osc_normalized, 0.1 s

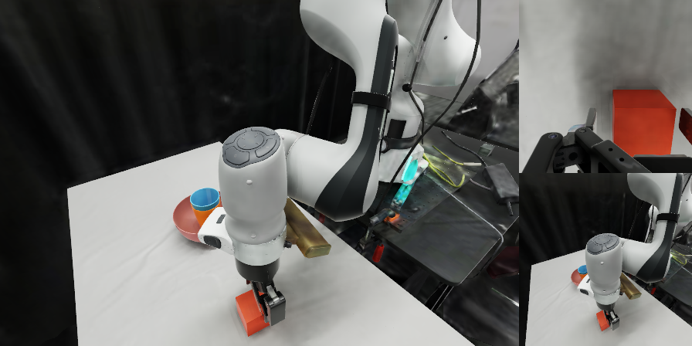R 564 139 48, -1 0 -100, 11 99 0, 80. Camera 698 369 528, -43 -70 -56, -84 54 -3

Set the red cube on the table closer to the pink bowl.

[0.000, -0.001, 0.002, 0.000, 0.000, 0.000, -0.84]
